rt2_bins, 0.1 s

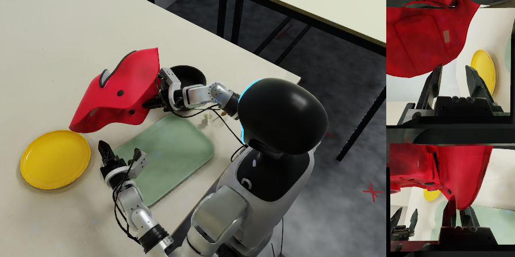R 410 0 125, 71 56 -43, 15 -72 -67, 6. L 363 181 138, 97 -23 -3, -2 5 -100, 41. Camera -139 338 893, 42 -40 -81, -69 -73 0

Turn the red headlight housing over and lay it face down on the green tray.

0 127 132 128 140 141 139 255 128 125 127 142 114 125 131
